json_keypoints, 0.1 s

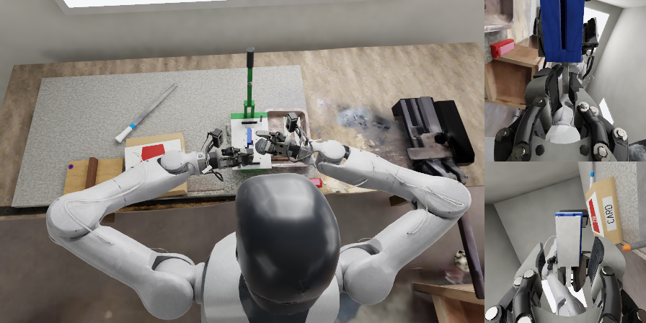R 436 -13 186, 39 91 -10, -25 0 -97, 55. L 380 18 199, 17 -98 -7, 24 -2 97, 6. Camera 57 57 1015, 34 -1 -94, -6 -100 -1
{"right": {"points": [388.4, -122.3, 198.2, 445.2, -12.7, 222.6, 426.1, -12.6, 149.6]}, "left": {"points": [358.7, 136.0, 207.5, 382.8, 17.8, 212.1, 376.4, 18.4, 186.4]}}

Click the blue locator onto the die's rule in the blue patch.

{"right": {"points": [394.7, -106.4, 196.8, 450.6, 3.5, 219.5, 432.2, 3.2, 148.9]}, "left": {"points": [359.0, 136.0, 207.5, 382.3, 17.9, 209.0, 377.5, 18.4, 189.6]}}
